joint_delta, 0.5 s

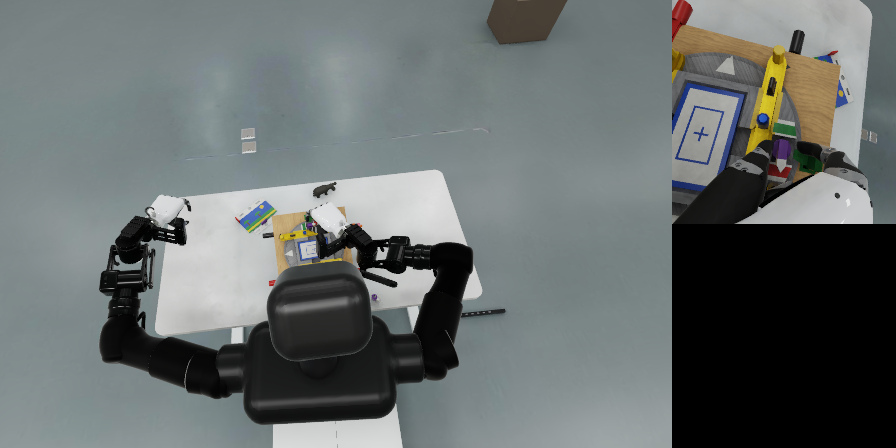R joints 74 -23 1 99 -85 -17 -36, 453 24 155, 19 60 -77, 86 28 43, 22, tips -3 144 197, -3 170 212, -20 118 166, -41 123 160, -62 131 156. L joints -39 60 -61 -67 117 -23 -22, 512 416 175, 27 -25 -93, 93 -20 32, 31, tips 13 118 202, 14 169 216, 27 115 170, 49 119 164, 70 124 158. Camera -108 -35 1151, 49 -3 -87, -8 -100 -1

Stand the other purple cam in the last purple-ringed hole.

R530382505604514551568514t500497502i501504500m500500500 L500500500500500500500499t500500500i500500500r500500500
